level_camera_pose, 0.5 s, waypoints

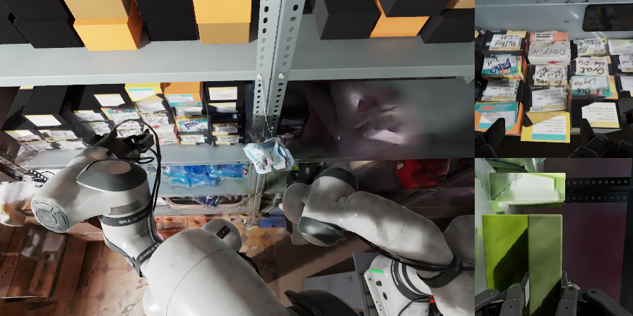R 256 1156 521, -6 0 100, 0 -100 0, 37. L -295 610 393, 2 56 83, -100 2 1, 89. Camera 1252, 0 89 45, 100 0 0
R564789380494500600500400500037 L426652348502556583400502501089

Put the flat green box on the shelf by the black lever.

R564787380494500600500400500000
